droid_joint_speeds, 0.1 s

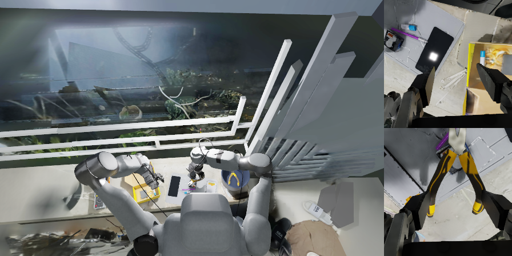R joints 24 73 -79 85 6 -21 -69, 432 13 99, -1 -1 -100, 66 75 -1, 66. L joints 103 56 -29 -114 -4 -25 14, 344 259 170, 0 -23 -97, -46 87 -21, 56. Camera -83 39 1470, 56 2 -83, 4 -100 1

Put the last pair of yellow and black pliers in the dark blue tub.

[0.12, -0.21, 0.01, 0.20, 0.03, 0.10, -0.08, 0.75, 0.00, 0.00, 0.00, 0.00, 0.00, 0.00, 0.00, 0.44]
